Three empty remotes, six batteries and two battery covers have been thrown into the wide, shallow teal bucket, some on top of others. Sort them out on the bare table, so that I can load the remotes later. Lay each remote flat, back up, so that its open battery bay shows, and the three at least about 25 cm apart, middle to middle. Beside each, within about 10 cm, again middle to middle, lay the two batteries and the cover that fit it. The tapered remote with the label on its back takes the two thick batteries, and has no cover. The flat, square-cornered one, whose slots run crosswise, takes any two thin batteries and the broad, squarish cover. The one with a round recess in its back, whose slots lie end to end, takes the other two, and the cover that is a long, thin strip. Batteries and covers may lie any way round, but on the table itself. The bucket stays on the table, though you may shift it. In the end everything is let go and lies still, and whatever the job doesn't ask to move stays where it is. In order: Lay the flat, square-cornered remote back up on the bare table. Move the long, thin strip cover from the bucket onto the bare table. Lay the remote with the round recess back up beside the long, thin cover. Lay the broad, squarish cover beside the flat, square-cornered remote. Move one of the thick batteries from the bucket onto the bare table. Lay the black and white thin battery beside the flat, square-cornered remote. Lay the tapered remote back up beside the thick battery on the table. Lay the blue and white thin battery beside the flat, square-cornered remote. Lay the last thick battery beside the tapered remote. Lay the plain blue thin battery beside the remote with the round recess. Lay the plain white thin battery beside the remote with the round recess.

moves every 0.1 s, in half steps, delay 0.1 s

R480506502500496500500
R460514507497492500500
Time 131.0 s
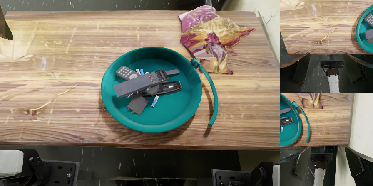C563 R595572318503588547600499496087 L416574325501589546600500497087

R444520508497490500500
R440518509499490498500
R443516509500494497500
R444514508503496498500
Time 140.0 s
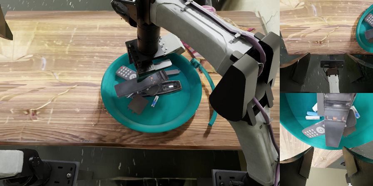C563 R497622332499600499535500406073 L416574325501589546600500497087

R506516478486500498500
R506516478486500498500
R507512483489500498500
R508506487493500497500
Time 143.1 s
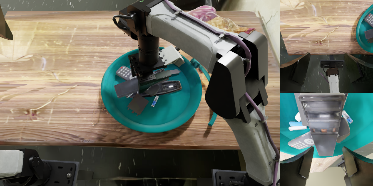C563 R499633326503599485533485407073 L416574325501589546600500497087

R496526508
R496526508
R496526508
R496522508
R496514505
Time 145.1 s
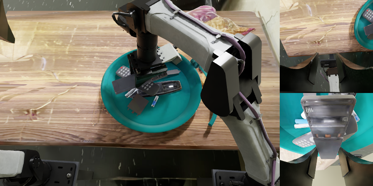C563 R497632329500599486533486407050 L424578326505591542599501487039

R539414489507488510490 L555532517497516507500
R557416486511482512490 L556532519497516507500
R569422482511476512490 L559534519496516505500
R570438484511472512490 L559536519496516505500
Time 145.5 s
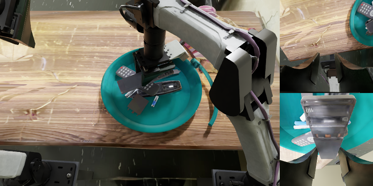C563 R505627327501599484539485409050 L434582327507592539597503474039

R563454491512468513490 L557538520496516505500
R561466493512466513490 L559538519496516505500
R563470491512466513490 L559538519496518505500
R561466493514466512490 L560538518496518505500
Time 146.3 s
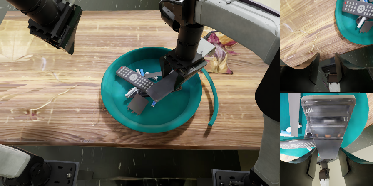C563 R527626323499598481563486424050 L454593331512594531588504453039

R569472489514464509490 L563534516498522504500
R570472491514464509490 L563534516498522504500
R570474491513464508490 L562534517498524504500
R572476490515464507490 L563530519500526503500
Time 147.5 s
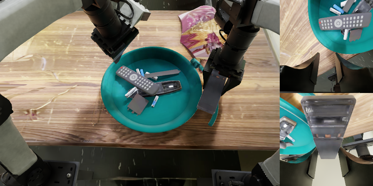C563 R559627317496598480590494456050 L481609337516596521567504426039

R581484486513462501490 L578526512498530494500
R581484486512462499490 L578528512498530494500
R581484486513462498490 L579528510498530494500
R581484486513462498490 L576528509498530494500
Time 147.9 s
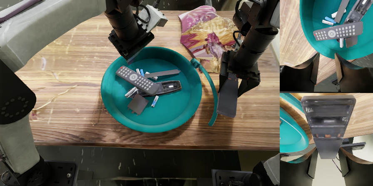C563 R571627315496598479596498471050 L492615339520596517556503417039

R583484485510462497490 L577528508496532495500
R581488486510464497490 L576530506495532494500
R580496484510464497490 L574532503495532494500
R570512484509466496490 L569536497495532496500
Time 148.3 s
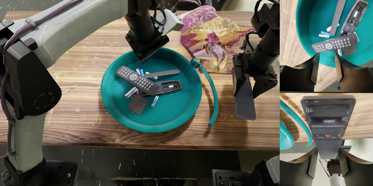C563 R583628313495598479599502485050 L503619343524596515545503411039

R561524488511468495490 L569536497495530496500
R546532496511476495490 L562538494493528497500
R536534501513482493490 L549540489492524499500
R526532506511488492490 L535538487490520500500
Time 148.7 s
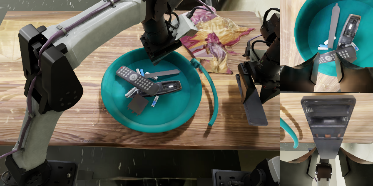C563 R589634311496598479600504495050 L513624345528595514535503406039

R521520505509490491490 L521526485491514501500
R516518505509494491490 L517524485493512500500
R514518502506496491490 L513524481493510500500
R513522498504498492490 L513528481491510501500
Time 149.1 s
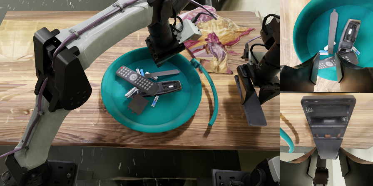C563 R590638312496598483600504499050 L516627346529595512531503405039

R513520498501498492490 L510534480491508501500
R513520498501498492490 L511538482491508501500
R513520498501498492490 L513540483491508501500
R512520496501498492490 L517538485493508500500
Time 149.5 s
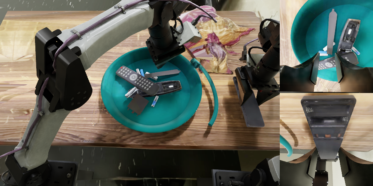C563 R590641312497598483600504500050 L516629345528595511530502405039

R512514496501498492490 L515534487493508500500
R512508496501500492490 L514530485493508500500
R512502496501500492490 L511528485493506500500
R511502495501500492490 L511526485493506500500
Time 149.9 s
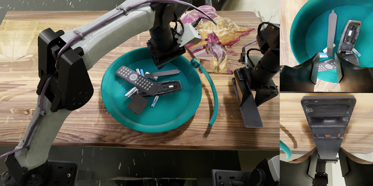C563 R590643312497599483600503500050 L516630345529595511530502404039

R513500493500500493490 L510526483493506500500
R511500492500500493490 L508522484493506500500
R511498495501500494490 L505514489496504501500
R508498497 L502506496
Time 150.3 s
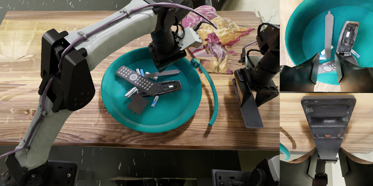C563 R591643311498598482600502500050 L518633343529596508527500404039

R504496499
R502494503
R500494503
R500494503
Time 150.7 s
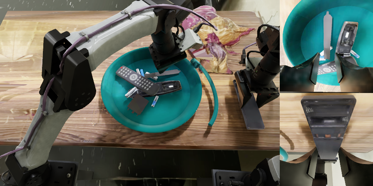C563 R592644311500598482600500500050 L518634343529596507527499404039

R500494503
R500494503
R500494503 L498496501
R498496501
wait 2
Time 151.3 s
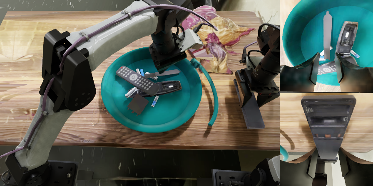C563 R592643311500599484600500500050 L518634343529596507527499404039

hold
L498496501
R500514500 L502514503
R500528500 L505532504500502497500
R498526501 L505528504
R500530503 L508528504
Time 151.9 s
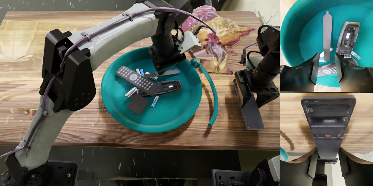C563 R592644311500599484600500500050 L517638342527596506527498404039

R500530503 L514518509504502495500
R498534501 L516522508504502495500
R499532498 L512518506
R499526498 L511522505
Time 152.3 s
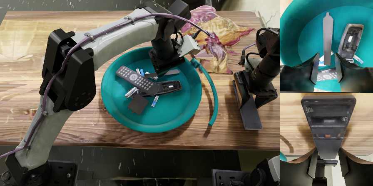C563 R592646311500599486600500500050 L518641343529596507526499404039

R498524497493500500490 L511522502
R498522497493500500490 L511524502
R498522494491500501490 L509530499
R498522494493500500490 L508534497499502498500
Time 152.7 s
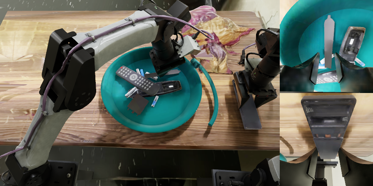C563 R592647312500599486600500500050 L519642344530595508526500403039

R499518496493500500490 L508532497
R499510498 L508524497
R499504498 L510512500
L509510499
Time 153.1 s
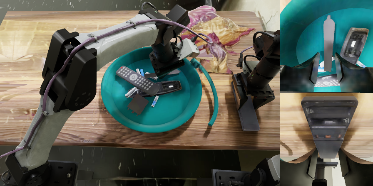C563 R592649311500599484600500500050 L519645344530595508526500403039

L506512498
L505512496
L505512496
L503510498
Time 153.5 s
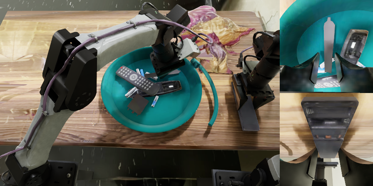C563 R592649311500599484600500500050 L520645344531595508526500403039

L502504499
hold
L501496502
L501496502
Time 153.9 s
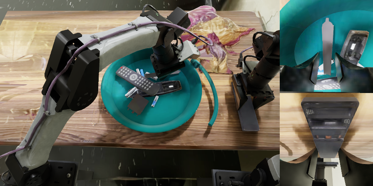C563 R592649311500599484600500500050 L520647344530595507525499403039

L501496502
R500498500500500500516 L501496502500500500462
R500500500500500500516 L501496502500500500462
R500500500500500500514 L501496502500500500480
L501496502500500500480
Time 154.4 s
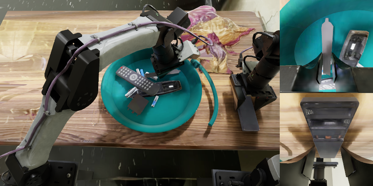C563 R592650311500599483600500500065 L520647344530595507525499403021

L501496502500500500480
hold
hold
hold
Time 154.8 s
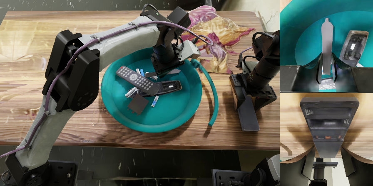C563 R592650311500599483600500500065 L520646344530595507525499403021

hold
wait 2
R498476501 L494480499
R498454501 L490458497
R498434501 L486438495
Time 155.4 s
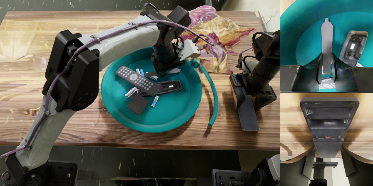C563 R592649311500598482600500500065 L521644345531595508525500403021

R500416503 L480426492
R498406501 L476414490
R496404498 L474406492
R478414496502494503505 L467402492500498500490
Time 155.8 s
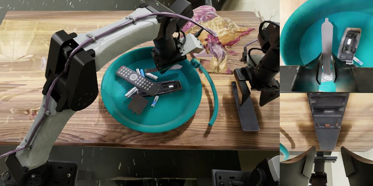C563 R592639313500599484600500500065 L520637344531595508525500403021

R462424495502490503505 L457404492500494500490
R443440499504486505500 L438418496498488501490
R432450505506486508500 L423420506500482500490
R428462510509486509500 L415428515503478498490
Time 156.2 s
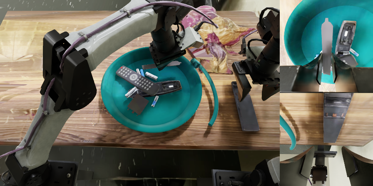C563 R586632313502599484600500508069 L516630344530595507527499404021

R426468514510486510500 L409444514503474500490
R423472516511486512500 L412460515503472500490
R421472520512488513500 L419470517504472499490
R421474520512488513500 L420472523509470499490
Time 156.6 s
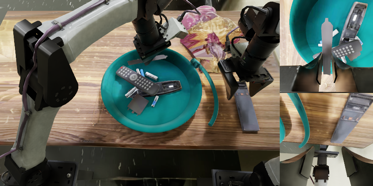C563 R576630315501599486598502518069 L502627345526596506536496407021

R421476520512488513500 L422468529512468496490
R419480522512486513500 L422464532515468497490
R419484524512486513500 L423462534515468497490
R418486527512486513500 L421464535515468497490
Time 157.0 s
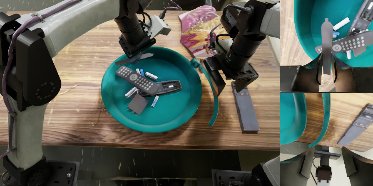C563 R565628317499600490596503528069 L491628348525596509547496412021

R418490527512486513500 L420468533514468499490
R418494530511486512500 L418470530514468499490
R416498531511486512500 L417470528514468499490
R416498534512486513500 L418470527514468499490
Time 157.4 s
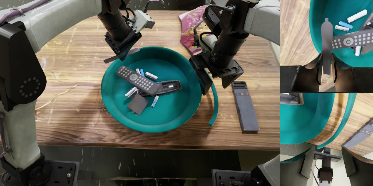C563 R554627319498600494593504537069 L481628351524596513558496418021

R415498532512486513500 L417470528514468499490
R413496533512486513500 L417470528514468499490
R411496535512486513500 L417472525514468499490
R411496535512486513500 L417472525514468499490
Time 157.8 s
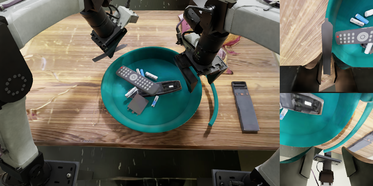C563 R543627322496600498589504546069 L469628355523596517567497426021

R415496532512486513500 L417470525514468499490
R414496531512484513500 L417470525514468499490
R412496532512484513500 L416472524514468499490
R412496532512484513500 L416472521514470499490
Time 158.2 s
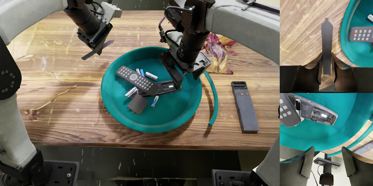C563 R532626325494600501584504554069 L458628358521595521576497435021

R412496532514484512500 L416472521516470501490
R414496531513482511500 L419472522516470501490
R414494531513482511500 L419470522516468498490
R415496529513482511500 L416472521514468499490
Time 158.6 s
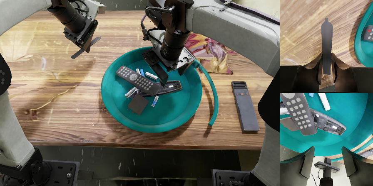C563 R522626328491599505580504560069 L448628361519595524583498444021

R420496526510482507500 L416472521514468499490
R420496523512480506500 L420476519516470498490
R422496522511478505500 L422482519516470498490
R429498517510478503500 L432498515513474498490
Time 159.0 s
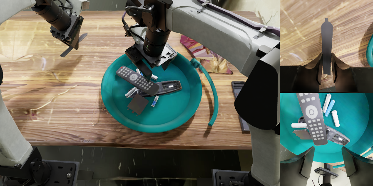C563 R507625332486598510574504567069 L435629364516594529590498456021

R432498519510478500500 L440508516513476498490
R440504519509480499500 L458522513513482498490
R447510516509482499500 L471530511510484497490
R458512511506484498500 L480530510510488497490
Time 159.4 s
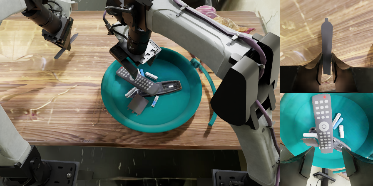C563 R496625335483598513568502574069 L428634365514594532593499463021

R476510508505488496500 L485516511510490497490
R481512509504490499500 L487518509509490499490
R489516508503492498500 L489518505506490498490
R487520509504492499500 L490522503504492499490
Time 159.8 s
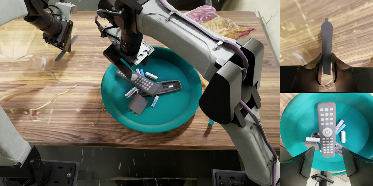C563 R494626335484598513565501576069 L428636367514592536593500464021

R484524509504492499500 L490524500503492498490
R483524510504492499500 L490528500502492499490
R480526510504492499500 L489530498502492499490
R481528511504494499500 L489530498502492499490
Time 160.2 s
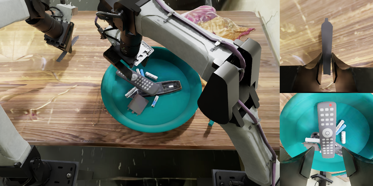C563 R494629335485598512564500576069 L428639367514592536593500464021

R481520511506494501500 L490522497502492499490
R481510514508494504500 L489516498502492499490
R481504514508494504500 L489510498502492499490
R481504514506494505500 L489510495502492499490
